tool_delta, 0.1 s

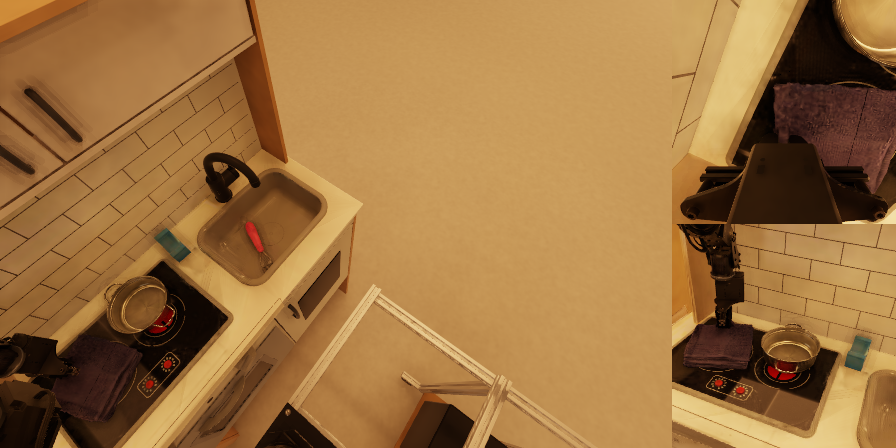R -433 540 30, -2 100 0, 98 2 -18, 9. Camera 567, 0 88 47, 100 0 0

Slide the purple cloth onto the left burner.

R505495494503500501515
